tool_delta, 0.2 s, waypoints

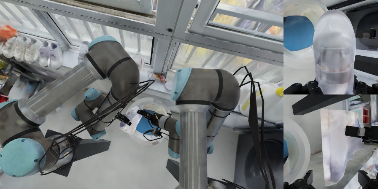R 3 986 151, -65 67 35, -62 -74 26, 88. L -94 1008 101, 56 72 -41, 63 -70 -35, 58. Camera 1097, 0 96 27, 100 0 0

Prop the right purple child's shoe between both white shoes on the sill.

R502502474500500500499 L501501500500500500460
